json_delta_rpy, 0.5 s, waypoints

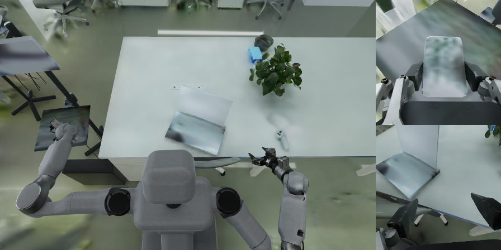R 299 -448 219, 75 31 -59, 39 -92 1, 88. L 473 725 153, 43 56 -70, 79 -61 0, 60. Camera -141 -45 1325, 48 -1 -88, -1 -100 1

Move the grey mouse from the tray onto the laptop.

{"right": {"position": {"x": -0.6, "y": -0.3, "z": -0.6}}, "left": {"position": {"x": 16.1, "y": -186.2, "z": 0.5}, "rotation": {"roll": -0.3, "pitch": -0.3, "yaw": -23.4}, "grip": 0.22}}
